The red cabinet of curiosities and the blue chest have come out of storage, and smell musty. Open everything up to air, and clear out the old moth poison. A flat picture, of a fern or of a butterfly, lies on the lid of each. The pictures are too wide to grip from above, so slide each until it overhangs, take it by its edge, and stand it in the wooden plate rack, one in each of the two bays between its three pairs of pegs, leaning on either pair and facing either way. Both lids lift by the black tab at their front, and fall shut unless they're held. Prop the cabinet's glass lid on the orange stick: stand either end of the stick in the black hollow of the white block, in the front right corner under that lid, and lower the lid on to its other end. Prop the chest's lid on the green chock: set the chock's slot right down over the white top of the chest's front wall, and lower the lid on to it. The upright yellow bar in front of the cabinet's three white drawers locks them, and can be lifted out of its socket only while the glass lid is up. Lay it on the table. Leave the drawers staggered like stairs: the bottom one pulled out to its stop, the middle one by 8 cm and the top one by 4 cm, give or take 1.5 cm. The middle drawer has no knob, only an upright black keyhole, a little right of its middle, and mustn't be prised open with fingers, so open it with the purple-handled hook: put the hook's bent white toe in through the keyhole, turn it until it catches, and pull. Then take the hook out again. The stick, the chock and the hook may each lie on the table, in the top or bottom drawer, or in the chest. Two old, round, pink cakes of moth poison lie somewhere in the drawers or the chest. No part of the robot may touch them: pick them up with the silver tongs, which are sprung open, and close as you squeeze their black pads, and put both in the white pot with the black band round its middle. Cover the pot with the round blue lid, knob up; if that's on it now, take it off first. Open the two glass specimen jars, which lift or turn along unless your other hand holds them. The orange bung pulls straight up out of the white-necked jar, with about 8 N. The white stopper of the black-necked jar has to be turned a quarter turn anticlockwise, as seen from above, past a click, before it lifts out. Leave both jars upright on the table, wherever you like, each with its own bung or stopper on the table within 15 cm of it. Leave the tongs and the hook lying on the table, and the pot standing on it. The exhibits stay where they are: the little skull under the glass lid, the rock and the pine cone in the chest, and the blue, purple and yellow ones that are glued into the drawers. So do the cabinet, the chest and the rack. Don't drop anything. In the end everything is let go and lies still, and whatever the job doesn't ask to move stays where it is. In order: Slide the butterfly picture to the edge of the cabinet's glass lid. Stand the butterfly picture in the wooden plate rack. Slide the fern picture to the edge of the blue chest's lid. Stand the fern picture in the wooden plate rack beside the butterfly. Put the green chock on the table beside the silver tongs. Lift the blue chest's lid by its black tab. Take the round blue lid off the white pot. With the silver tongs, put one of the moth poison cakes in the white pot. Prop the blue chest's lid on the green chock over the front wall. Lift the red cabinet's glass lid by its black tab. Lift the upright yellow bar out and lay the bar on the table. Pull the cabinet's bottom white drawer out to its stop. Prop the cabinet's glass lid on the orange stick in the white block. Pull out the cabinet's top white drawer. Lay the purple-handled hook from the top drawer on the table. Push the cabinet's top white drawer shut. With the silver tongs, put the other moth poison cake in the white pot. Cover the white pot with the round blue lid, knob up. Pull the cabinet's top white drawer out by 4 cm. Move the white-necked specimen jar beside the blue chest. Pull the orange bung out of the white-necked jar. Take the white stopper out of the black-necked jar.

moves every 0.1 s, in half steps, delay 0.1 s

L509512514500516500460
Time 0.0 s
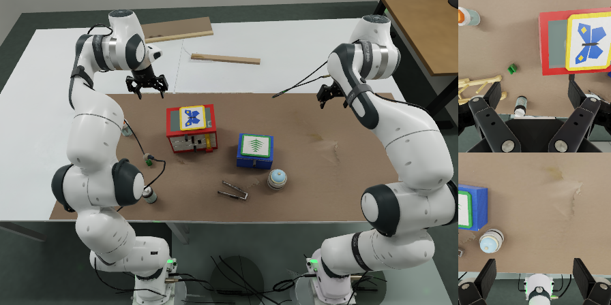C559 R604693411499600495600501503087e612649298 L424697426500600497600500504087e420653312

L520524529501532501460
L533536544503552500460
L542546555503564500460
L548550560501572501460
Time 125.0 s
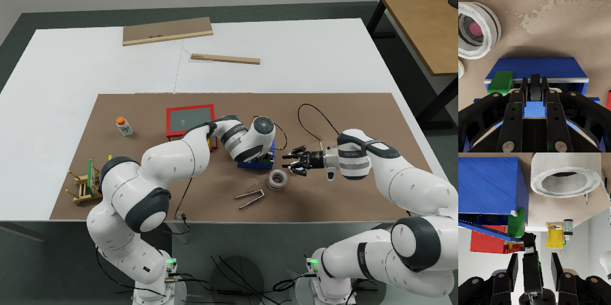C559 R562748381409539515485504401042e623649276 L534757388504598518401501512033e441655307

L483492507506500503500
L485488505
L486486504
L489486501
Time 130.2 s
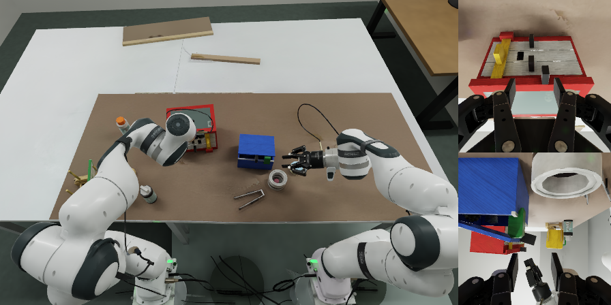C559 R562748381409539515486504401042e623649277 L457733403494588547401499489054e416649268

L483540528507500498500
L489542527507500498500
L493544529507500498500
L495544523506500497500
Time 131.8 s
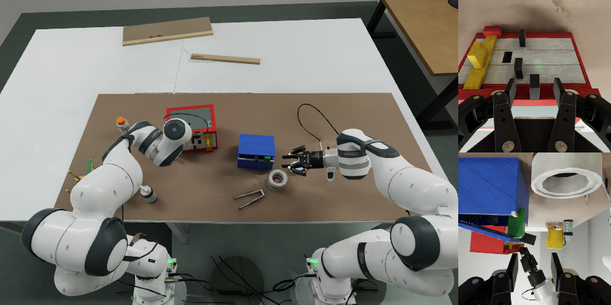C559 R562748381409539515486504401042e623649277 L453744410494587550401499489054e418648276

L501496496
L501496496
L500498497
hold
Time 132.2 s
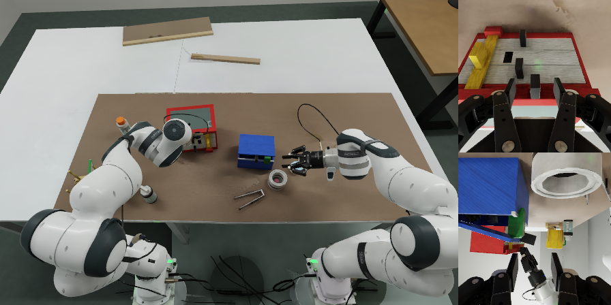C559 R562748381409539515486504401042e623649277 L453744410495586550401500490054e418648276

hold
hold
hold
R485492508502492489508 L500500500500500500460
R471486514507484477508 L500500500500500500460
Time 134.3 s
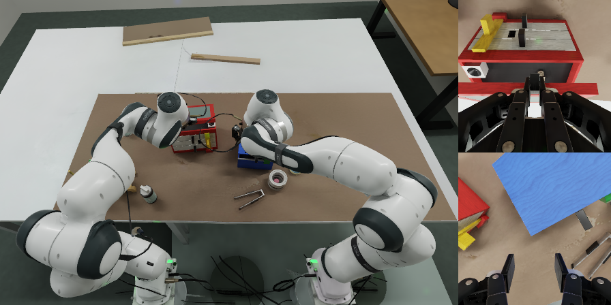C559 R514737394486598511581517445050e600650297 L453723414495591542401500488014e416648276

R407522558551454465500 L504434549484504499490
R402526557551452471500 L503434554484504499490
R401530559551452473500 L503440554487506499490
R398530559553450475500 L503444554487506499490
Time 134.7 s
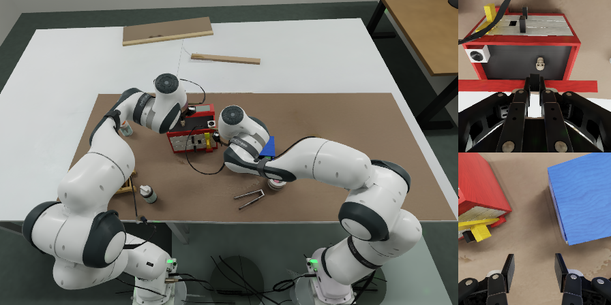C559 R498742399496594533595513474050e592654304 L452714420495593537401499487014e417647282

R400530560551450476500 L502458540490506499490
R400530560550452478500 L501468525493504499490
R419528559542464484500 L501478517496504499490
R439528558532474488500 L501482511
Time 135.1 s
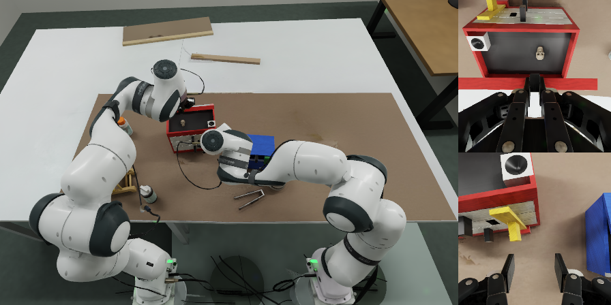C559 R482748403494585553600505502050e584658310 L451710423495593536401499487013e419648286

R462526560524484495500 L500484508496504499490
R476524559518490498500 L500486508496504499490
R486524557515494498500 L500486508496504499490
R489524554513498498500 L500486508496504499490
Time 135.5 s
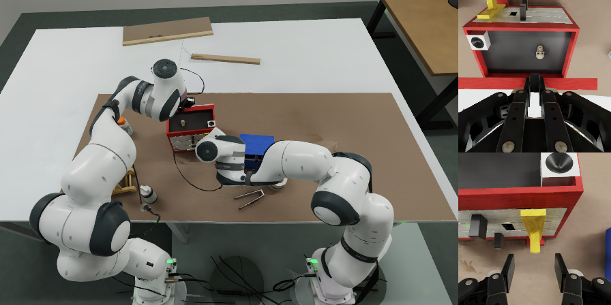C559 R477755408492581558599503511050e579662315 L451710423495593536401499487013e418648286

R495524550510500498500 L500486508496504499490e492500515
R501526547508500497500 L502486507e492500515
R503514541508500497500 L502490504
R503500532510500498500 L503492503
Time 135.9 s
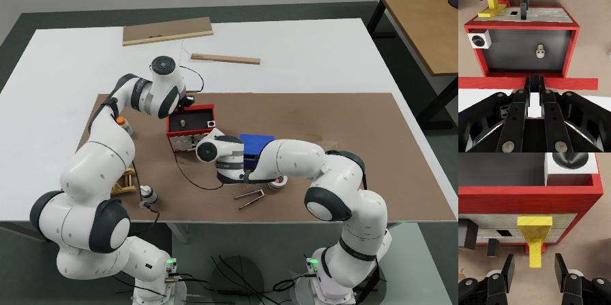C559 R477761411492581558599501512050e577665318 L451709424496594534401500488013e418648287

R501490528508500500500 L503496500
R501484525508500500500 L503496497
R503482524508502500500 L503498497
R503484524508502500500 L503498497
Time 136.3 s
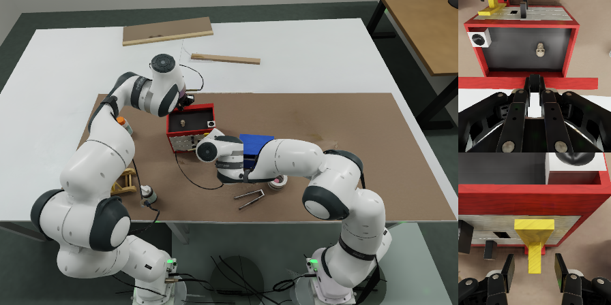C559 R477761412492581558599501512050e576666319 L451709425496594534401500489013e418648288

R504488520508502500500 L503498497
R502494513 L503498497
R500498506 L503498497
L503498497
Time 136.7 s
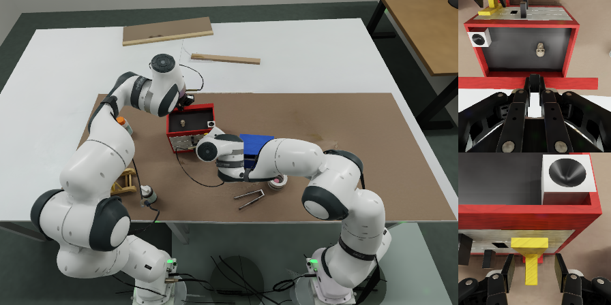C559 R478760415493579561599500511050e576666319 L451709425496594534401500489013e418648288

L503498497
L503498497
L503498497
L503498497
R501500499500500500460 L503498497
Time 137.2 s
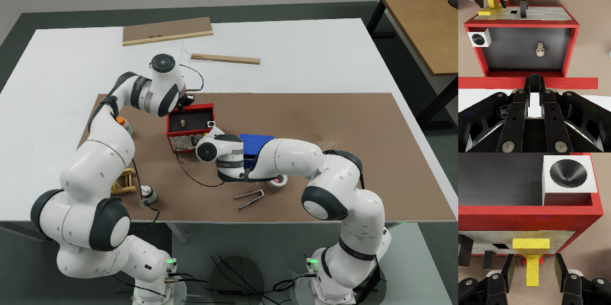C559 R477760415493579561599501511050e576666319 L451709425496594534401499489013e418648288

R501500499500500500460
R501500499500500500460
R501500499499500499469
R501500499499500499478
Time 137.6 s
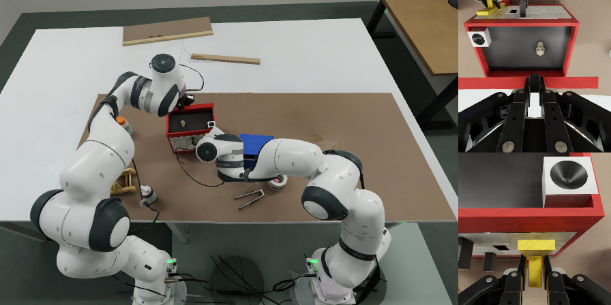C559 R477760415493579561599501511021e576666319 L451708424496594534401499489013e418648288

R501500499499500499478
R501500499499500499478
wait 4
R503488497
R506476497
R505464494
R508452491497500497490
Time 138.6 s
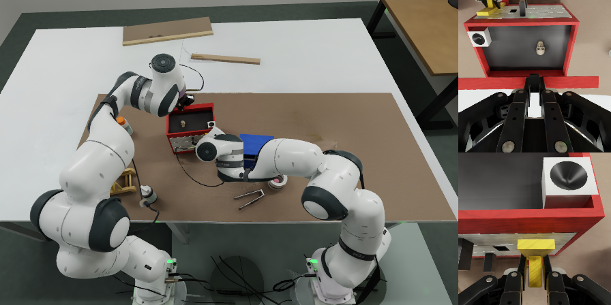C559 R477759415493579561599500511021e576666318 L451708424496594534401499489013e418648288

R512446478
R517444467
R526446445497502500490
R535452426496504502490
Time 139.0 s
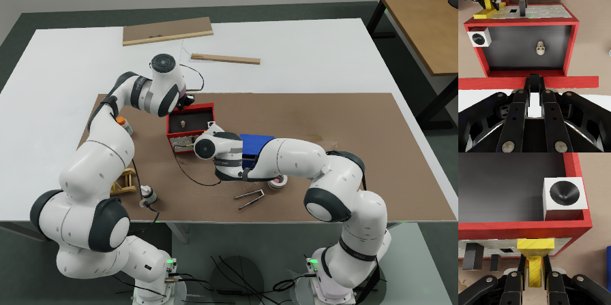C559 R477752413493579561599500510021e578664316 L451708424496594534401499489013e418648288

R550440427486512509490
R563426433477520517490
R575414449467530524490
R583412462462534527490
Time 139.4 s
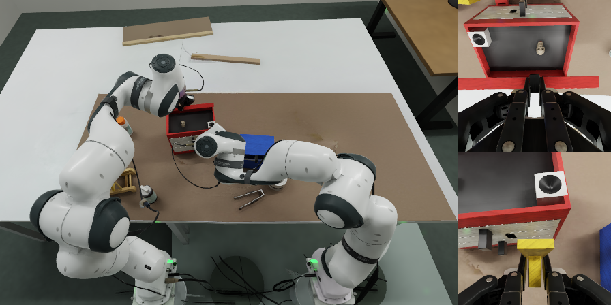C559 R480743406492584554600509501021e583659310 L451708424496594534401499489013e418648288

R596426471458536532490
R606444475456538533490
R621466483456540533490
R628480489455540535490
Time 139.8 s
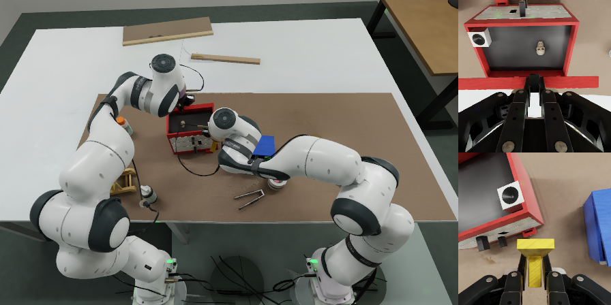C559 R493733404485592535594524477021e592654305 L451708424496594534401499489013e418648288

R625490505455540535490
R621492521454542536490
R602494549454542536490
R583494572452542538490
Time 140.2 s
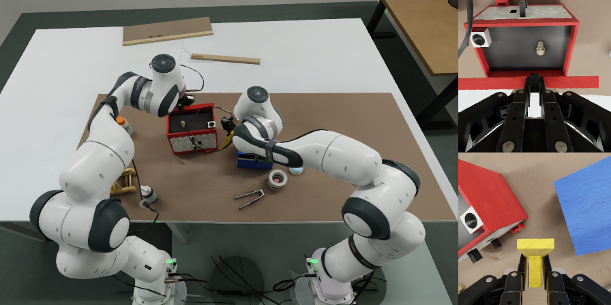C559 R511732409471595514578532447021e598652305 L451708424496594534401499489013e418648288

R559494602451544539490
R540492628451544539490
R526506647451544539490
R518520656450546541490
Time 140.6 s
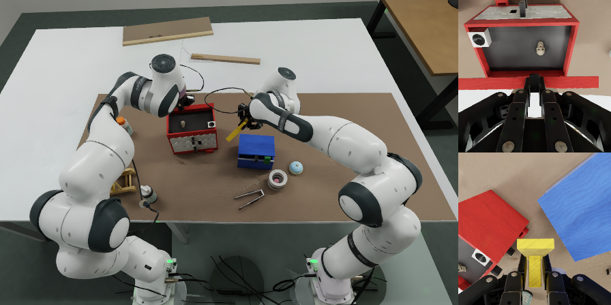C559 R519731422456590502560531426021e599656314 L451708424496594534401499489013e418648288

R513546647451546539490
R511566634450546538490
R507590612455544535490
R503604595459542533490
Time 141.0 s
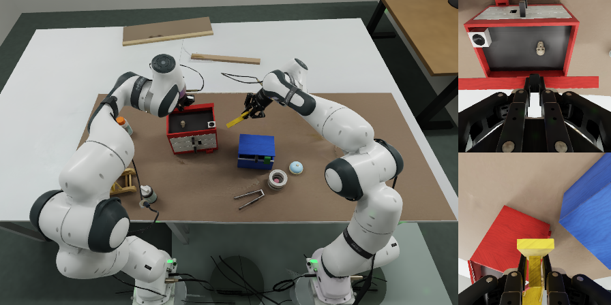C559 R521741441438579493538522410021e599666332 L451708424496594534401499489013e418648288

R501614579462538530490
R499618572466538529490
R499610564471534523490
R500602557477530520490
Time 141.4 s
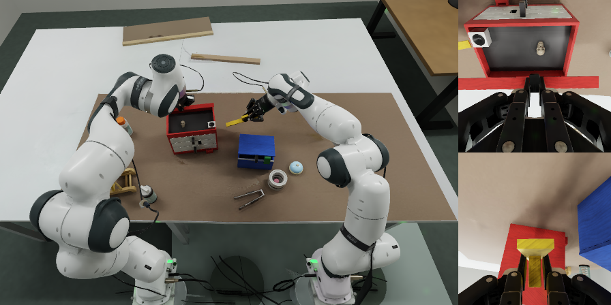C559 R522760449427567490522509403021e599677344 L451708424496594534401499489013e418648288

R501586544484524515490
R505572534491520510490
R508554526495514506490
R508542521496512504490
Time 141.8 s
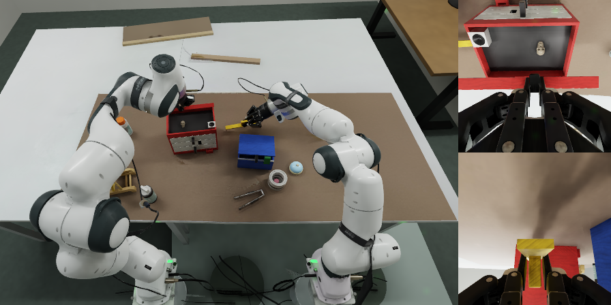C559 R521774451423563491514503401021e600685350 L451708424496594534401499489013e418648288

R511534518497510503490
R512534514497510500490
R512524514499508501490
R511514515499508501490
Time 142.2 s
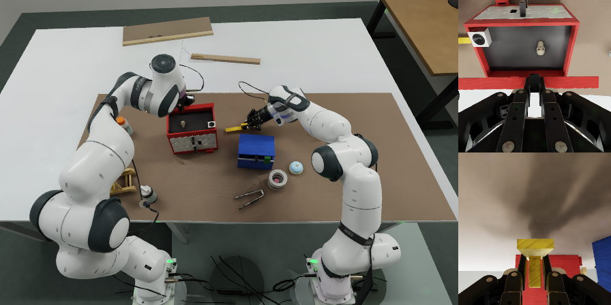C559 R522779451423562490513501401021e600687352 L451708424496594534401499489013e418648288

R511506515501508501490
R509502517501508501490
R509500517501508501490
R509500517501508501490
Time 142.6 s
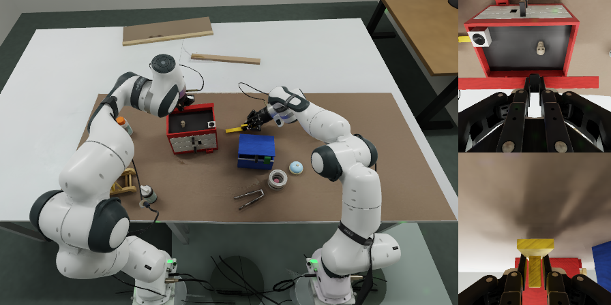C559 R522779451422562491513501401021e600688352 L451708424496594534401500489013e418648288

R509502514501506501490
R507502507
R504504501
hold
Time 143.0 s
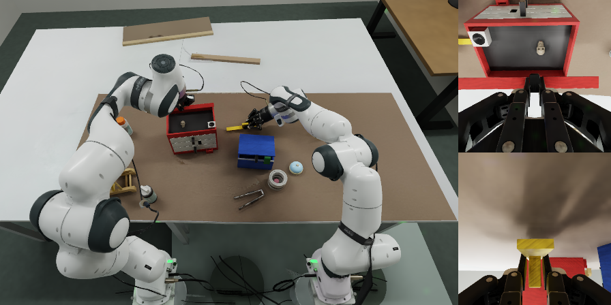C559 R523779453422562493510501401021e600688352 L451708424496594534401500489013e418648288

R498502496
R498502496
hold
hold
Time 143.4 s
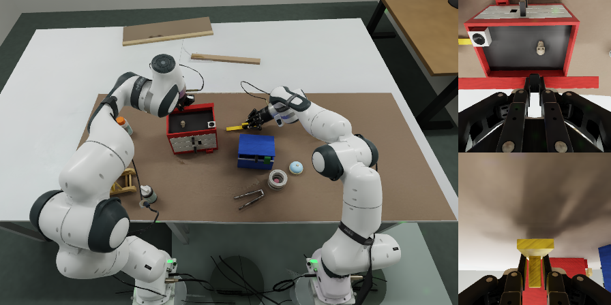C559 R523780453422562493510501401021e601688352 L451708424496594534401500489013e418648288

hold
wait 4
R501498499499500499522
R501498499499500499522
R501498499499500499522
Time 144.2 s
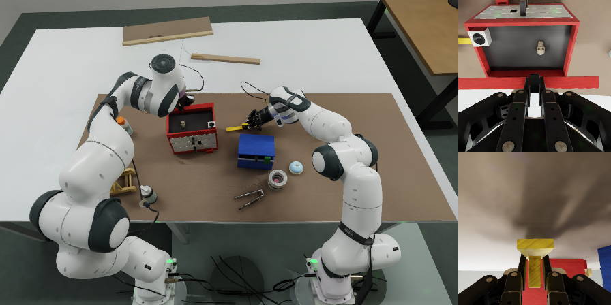C559 R523780453422562493510501401036e601688352 L451708424496594534401500489013e418648288

R501498499499500499513
hold
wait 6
R512478495
R525458490496500499500
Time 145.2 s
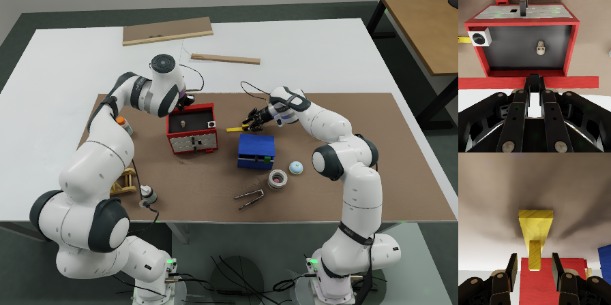C559 R523779453422562493510501400043e601687352 L451708424496594534401500489013e418648288

R536432484498498496500
R541416478500496494500
R541398464509490487508
R537388450517484481508
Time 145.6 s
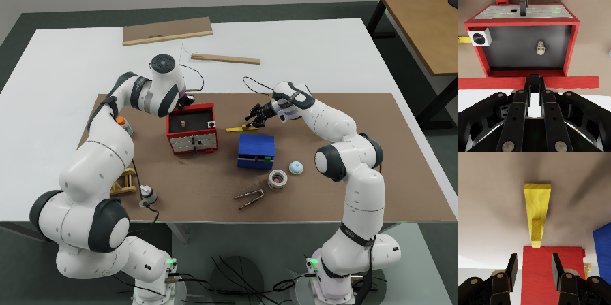C559 R527768453423563494510503401043e602681348 L451708424496594534401500489013e418648288

R529380438526478475508
R524376432531476472500
R517382416537472466500
R514392404542470462500
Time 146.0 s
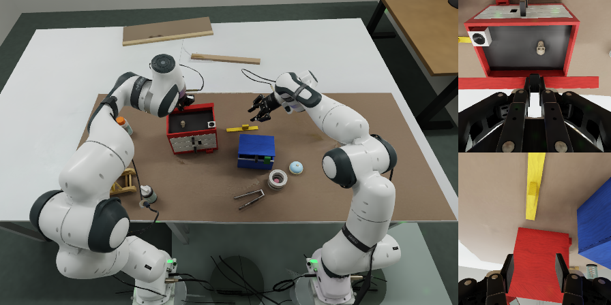C559 R529747447431573497521516404051e602669336 L451708424496594534401500489013e418648288

R507414385548468459500
R503432371552466458500
R497460357553466456500
R491478352553466456500
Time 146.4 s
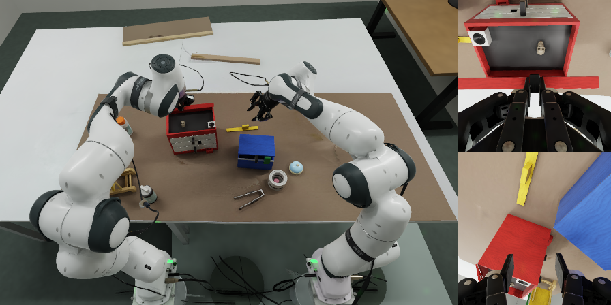C559 R527733431447585505540530413051e602657317 L451708424496594534401500489013e418648288

R476492357553464456500
R461500365553464456500
R434502389555464458500
R412502410555464458500
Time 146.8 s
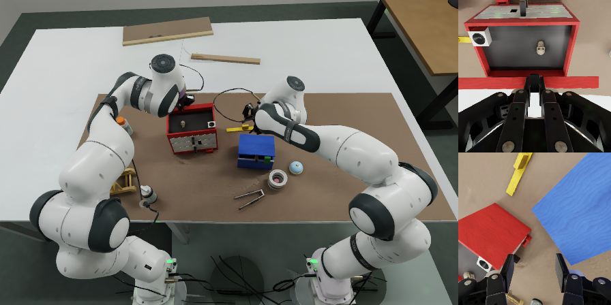C559 R520730412464591520561539431051e603650299 L451708424496594534401500489013e418648288

R381502441553462459500
R357502468550462459500
R342508487548462459500
R330514503545462460500
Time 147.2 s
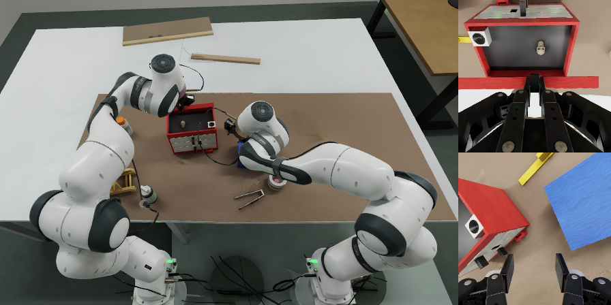C559 R501729400482589543583537459051e598651296 L451708424496594534401500489013e418648288

R325536514543462461500
R328554520545462460500
R347582526546464461500
R363600527545466462500
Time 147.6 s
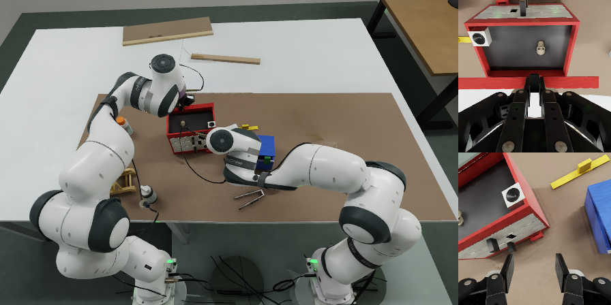C559 R482735399489580559594527481051e589655304 L451708424496594534401500489013e418648288

R385616528542468465500
R400624531542470468500
R414620533540472471500
R419614532537474471500
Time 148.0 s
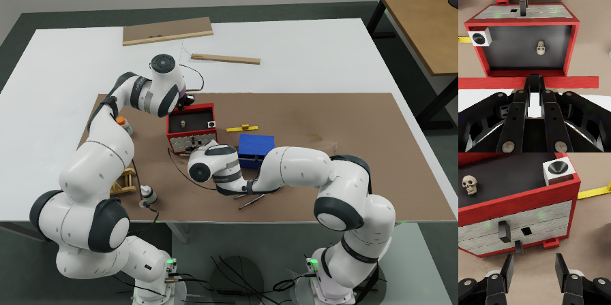C559 R470752401492567574599513500051e577663313 L451708424496594534401500489013e418648288

R431594537527480479500
R440576540521484486500
R447560544514486491500
R456552546510488495500
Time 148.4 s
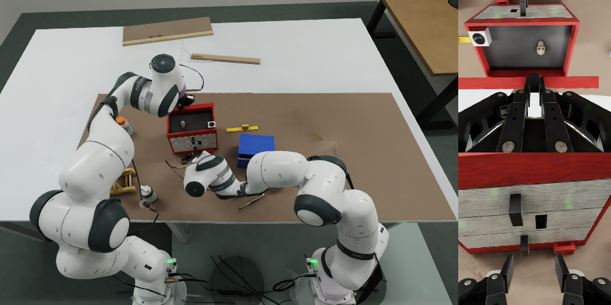C559 R464765405491559580600503508051e568671317 L451708424496594534401500489013e418648288

R460546544507490495500
R460546542503490497500
R467546540503492497500
R474548538500492497500
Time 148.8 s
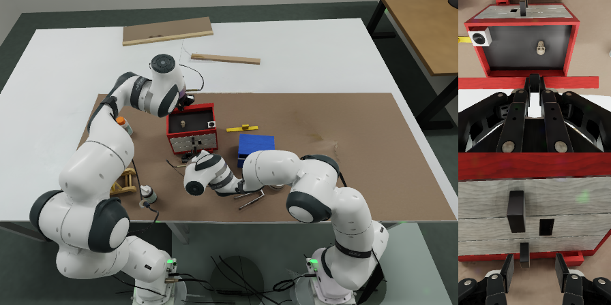C559 R463770411492557582600501509051e565675320 L451708424496594534401500489013e418648288

R476540527500492497500
R472530516499492499500
R471520509499490499500
R471516506500490500500
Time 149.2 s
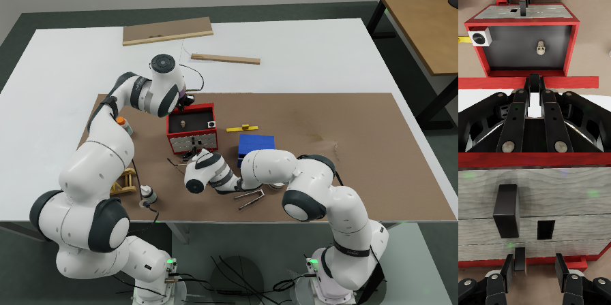C559 R464773414493557582600501508051e563678322 L451708424496594534401500489013e418648288

R472516504500490500500
R473516503499490499500
R479516502499492499500
R486512504
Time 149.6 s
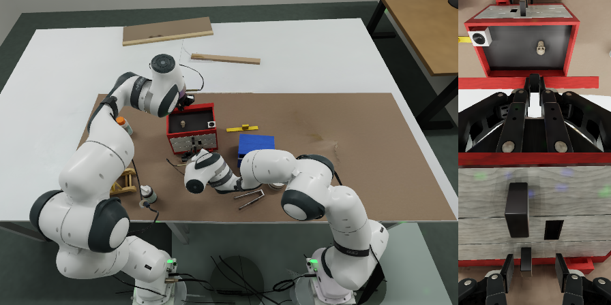C559 R461774414490557582599501511051e563679323 L451708424496594534401500489013e418648288

R492508503
R496502502
hold
R501496499
